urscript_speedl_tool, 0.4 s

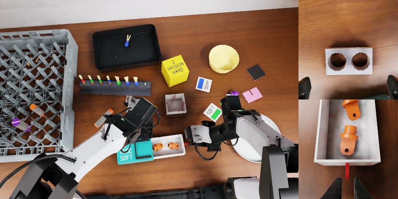R 139 872 175, -67 74 -9, -14 -1 99, 15. L -60 857 234, 3 94 35, 100 0 -8, 81. Camera 915, -1 93 36, 100 1 0

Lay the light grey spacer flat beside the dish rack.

speedl(in_tool([0.000, 0.000, 0.000, 0.00, 0.00, 0.00]), a=5) # right
rq_move(214) # right
speedl(in_tool([0.004, 0.000, 0.024, 0.00, 0.00, 0.00]), a=5) # left
rq_move(35) # left
